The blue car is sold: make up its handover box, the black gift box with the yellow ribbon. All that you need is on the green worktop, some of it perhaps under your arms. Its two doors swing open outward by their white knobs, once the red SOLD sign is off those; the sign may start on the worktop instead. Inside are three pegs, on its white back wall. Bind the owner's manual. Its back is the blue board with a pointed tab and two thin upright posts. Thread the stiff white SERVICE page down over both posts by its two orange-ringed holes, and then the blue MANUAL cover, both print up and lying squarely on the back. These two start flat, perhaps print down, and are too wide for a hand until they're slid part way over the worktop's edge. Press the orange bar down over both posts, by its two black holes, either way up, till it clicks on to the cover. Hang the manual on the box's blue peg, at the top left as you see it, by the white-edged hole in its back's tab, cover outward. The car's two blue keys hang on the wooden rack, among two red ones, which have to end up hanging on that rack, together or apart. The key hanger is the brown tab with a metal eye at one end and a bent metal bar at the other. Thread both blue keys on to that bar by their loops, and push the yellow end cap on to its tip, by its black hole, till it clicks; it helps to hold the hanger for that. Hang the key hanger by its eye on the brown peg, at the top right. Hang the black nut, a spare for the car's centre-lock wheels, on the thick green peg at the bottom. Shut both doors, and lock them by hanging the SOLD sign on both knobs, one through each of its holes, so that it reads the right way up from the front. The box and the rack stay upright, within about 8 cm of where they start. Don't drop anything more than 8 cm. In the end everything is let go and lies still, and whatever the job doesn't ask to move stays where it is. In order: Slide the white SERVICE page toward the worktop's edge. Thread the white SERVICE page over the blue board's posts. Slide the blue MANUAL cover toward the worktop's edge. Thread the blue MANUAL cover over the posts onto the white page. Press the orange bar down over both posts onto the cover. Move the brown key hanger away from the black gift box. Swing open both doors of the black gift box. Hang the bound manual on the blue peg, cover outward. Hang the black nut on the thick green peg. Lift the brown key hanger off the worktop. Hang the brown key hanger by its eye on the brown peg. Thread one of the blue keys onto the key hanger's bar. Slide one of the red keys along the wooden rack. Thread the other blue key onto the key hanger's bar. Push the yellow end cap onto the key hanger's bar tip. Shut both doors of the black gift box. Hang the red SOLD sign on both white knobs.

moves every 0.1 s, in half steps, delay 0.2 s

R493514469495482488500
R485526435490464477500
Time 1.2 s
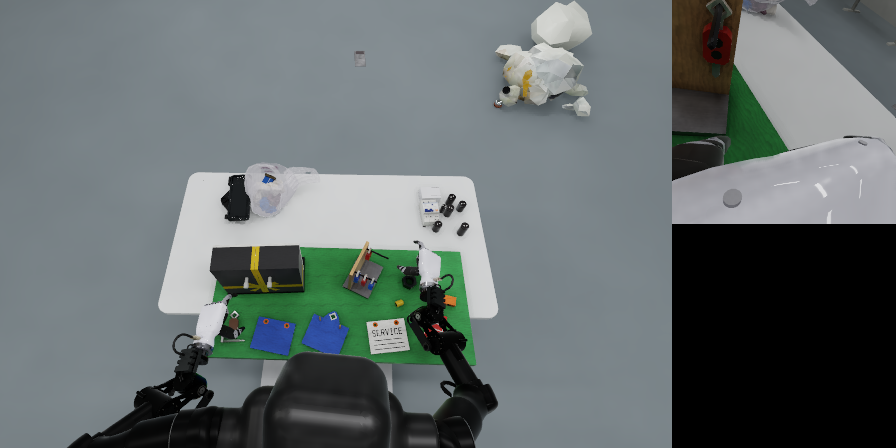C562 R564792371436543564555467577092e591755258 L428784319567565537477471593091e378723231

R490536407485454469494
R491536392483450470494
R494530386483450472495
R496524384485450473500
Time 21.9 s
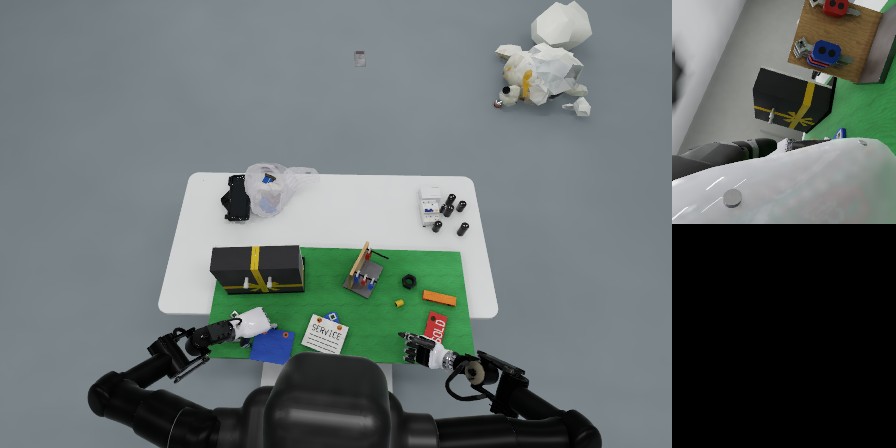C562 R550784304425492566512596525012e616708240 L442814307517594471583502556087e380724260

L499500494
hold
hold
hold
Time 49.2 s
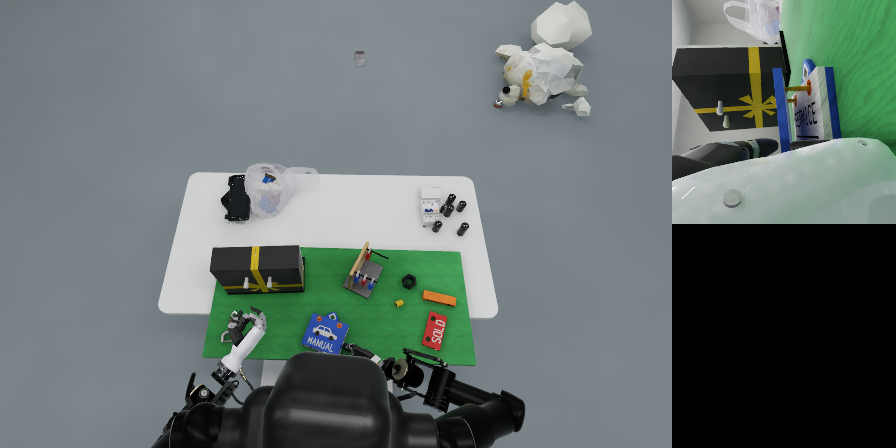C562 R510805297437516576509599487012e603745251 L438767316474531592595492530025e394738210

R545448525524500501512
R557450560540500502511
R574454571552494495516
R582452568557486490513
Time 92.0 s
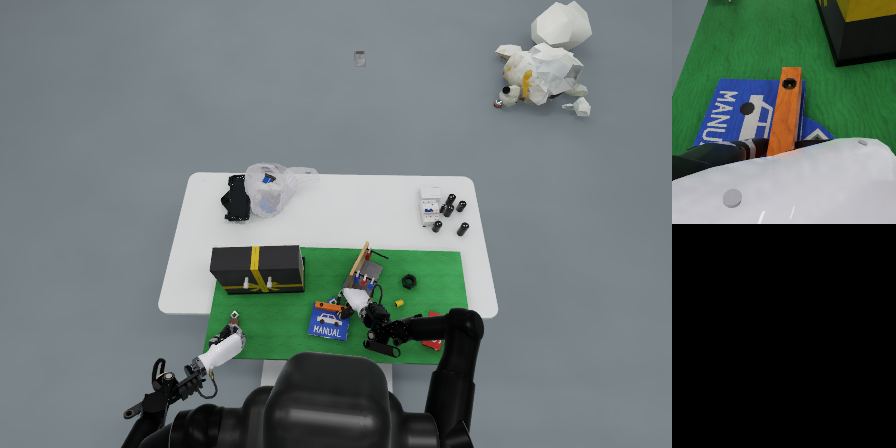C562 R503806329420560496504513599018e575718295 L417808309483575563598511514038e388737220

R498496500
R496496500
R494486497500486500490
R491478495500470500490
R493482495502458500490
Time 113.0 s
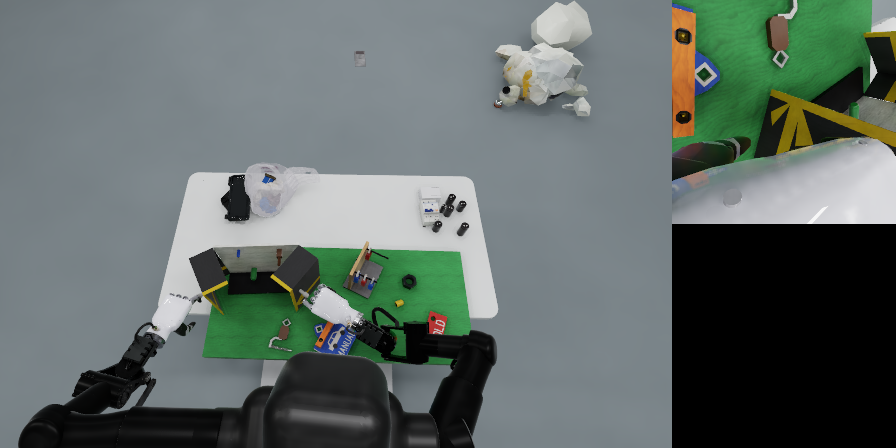C562 R489783325442580514423441523059e588731284 L392780320539590519522471593059e374694242

R566502539502492498500e520466496 L438518519494496499500
R554498539502492500500e512474499 L453510527
R540498534502494498500 L467498534
R531498529502496498500 L475498531
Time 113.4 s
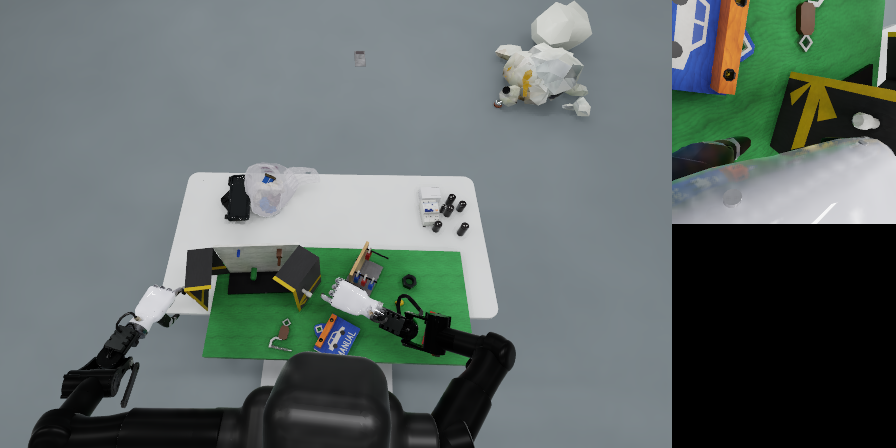C562 R501783331441580509421441517059e594726282 L381780326539590518522472593059e374700242

R523496526 L481498528
R520498522502498500500 L484496524
R516498518e505514491 L488496519
R509498513e507518487 L493496513
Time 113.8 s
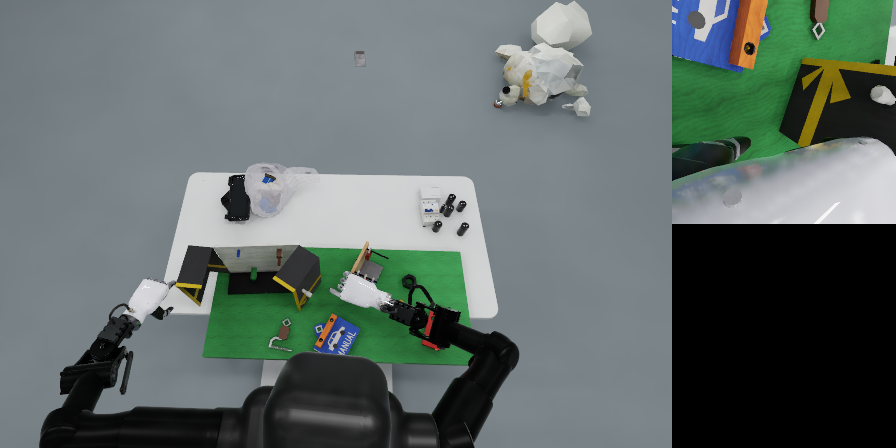C562 R506783335441581508421441515059e595725281 L376780331539590518522472593059e374705243

R509500511500500500500 L495496513
R509500511 L495498513
R509498513 L495498513
R505496512 L495496511
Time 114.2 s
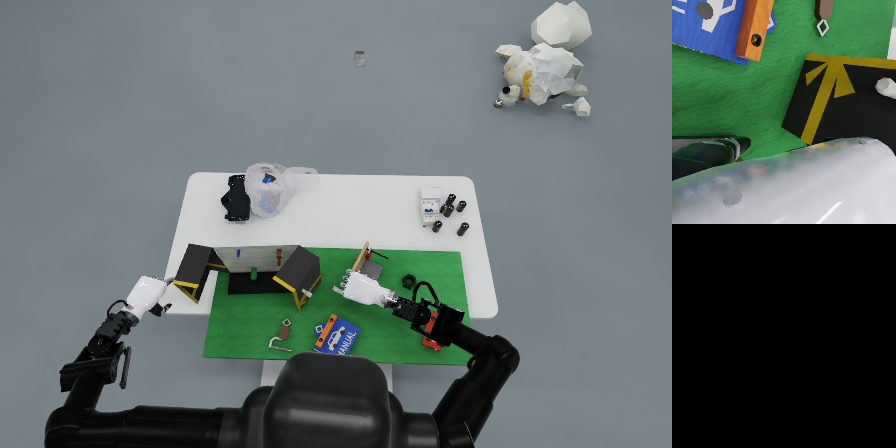C562 R508783337442581507420441514059e595727280 L375780333539590519522471593059e374707244

R505496514500498500500e501518492 L495496511
R505496514e501520490 L495496513502498500500e502516498
R505500510 L497498508e502512496
R500500504 L500508496
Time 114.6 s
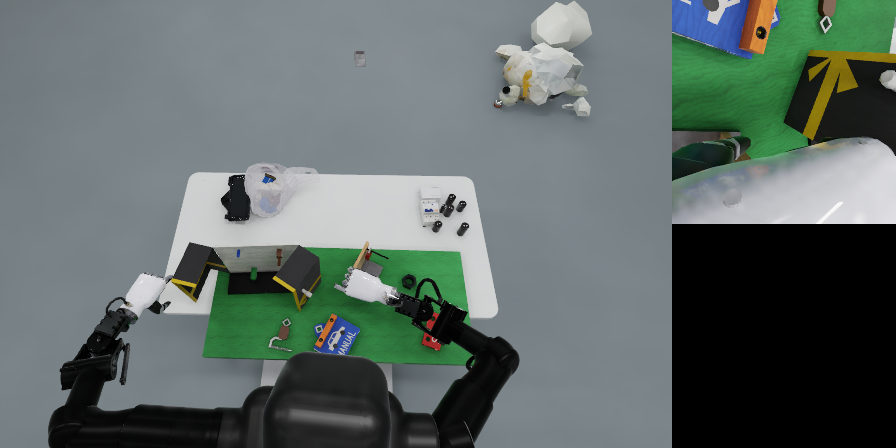C562 R510783339442581506420441512059e596728279 L374779336538590520522470593059e374708245

hold
hold
hold
hold
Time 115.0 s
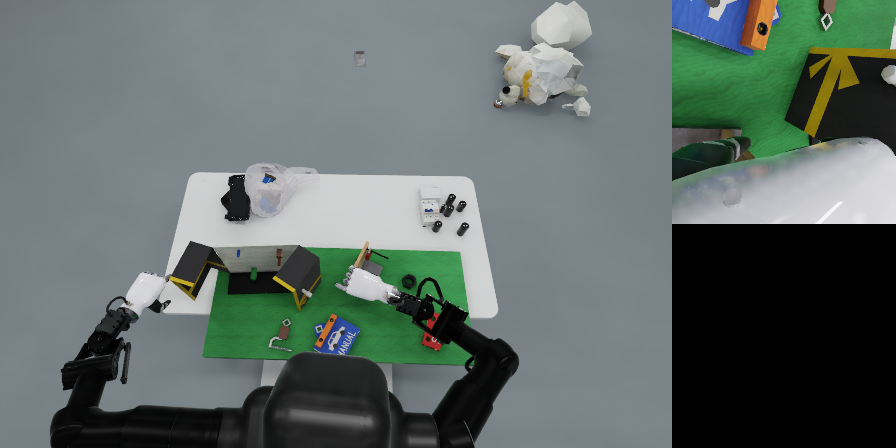C562 R510783339442581507420441513059e596728279 L374780335539590520521471593059e374708244

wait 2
R504482498 L494480501
R510466495 L488464497
R512452495 L487456493
R512452495 L487458491
R531464489486516499500e536478464 L496438515505508508500
R552476480467532495500e547470451 L504418536509514513500
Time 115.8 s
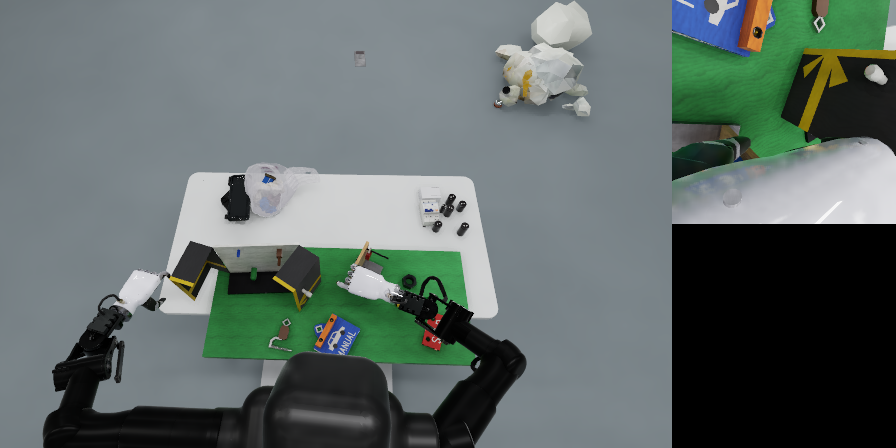C562 R511776338442581506420441513059e600724276 L372772335539590521520470593059e374704244

R583496463458538486496 L529400543509516507500
R600508455459538478500 L548396537506516501500
R614520472469536471500 L579420520499518492500
R617530486479530468500 L601446505492518485500
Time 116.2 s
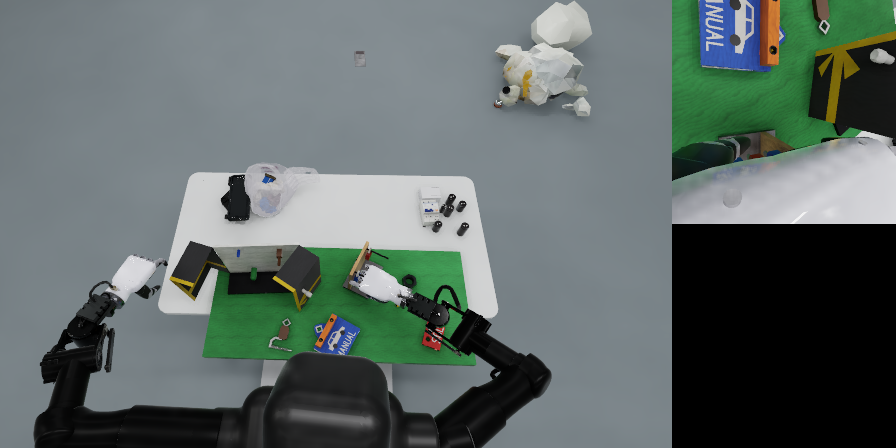C562 R526775332450586497424457548059e608717267 L377755342537590521530467589059e374698244

R614536514488528467500 L614480496488518479500
R610540535493526469500 L616498496490516479500
R603544558497528470500 L622516495490518477500
R596546568501530470500 L622522493492518477500
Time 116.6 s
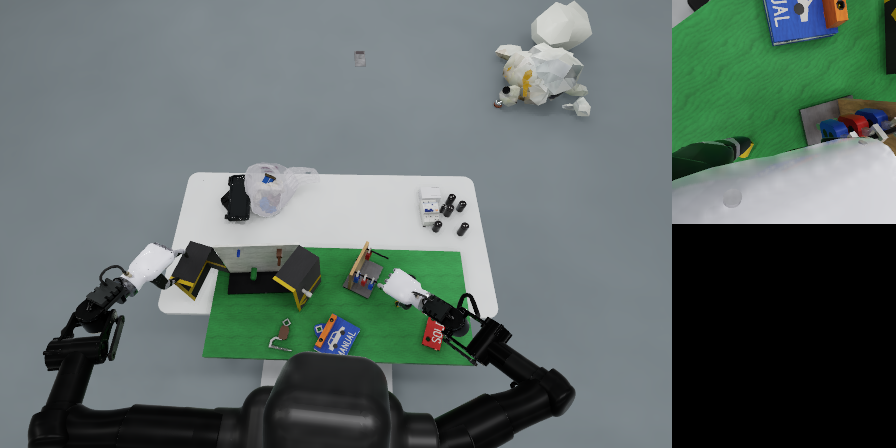C562 R549782334470595495428481567059e611711262 L398749342550586510536469588059e374697246

R574558575501534472500 L622524495496518478500
R561568578501538472500 L622528493496518480500
R526578558497540476500 L624526495498518478500
R502582538496540478500 L626524495500516478500
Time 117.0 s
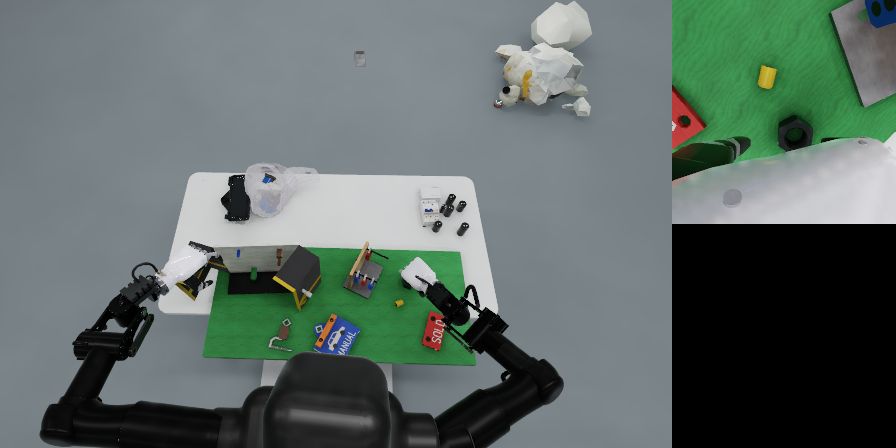C562 R567794350490600500446494584059e606716269 L421755341562578499542467585059e374706249

R488552515497522488500 L616518494502514478500
R488516503 L606512491504514479500
L588510493504510483500
L578506494502508484500
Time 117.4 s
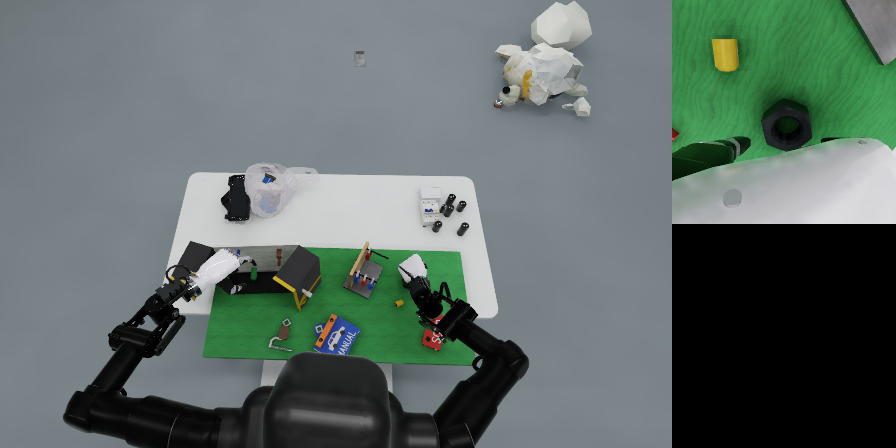C562 R567804354500600499461501592059e599724277 L443759340572569493545461580059e377717254

L546502495501504490500
L520500498
L504500500
hold
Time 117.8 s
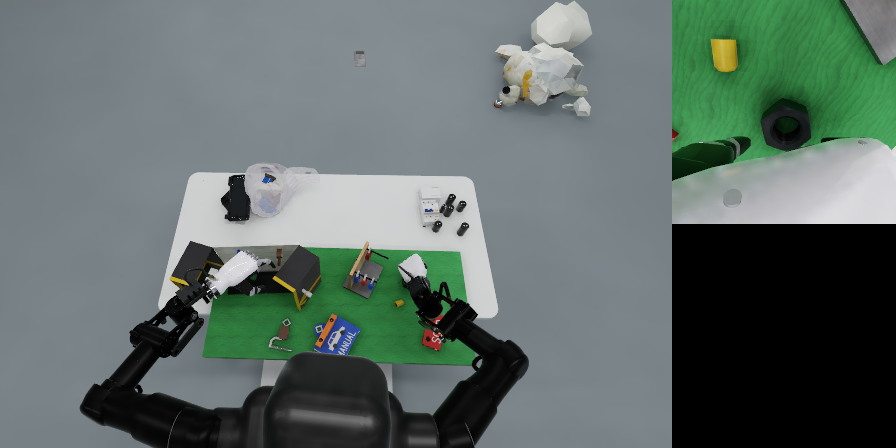C562 R567804354500600499461501592059e599724277 L452760339577564492544457579059e379723257

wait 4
L502520498
L504542498
L513536489500498500500
L520516484500494500500
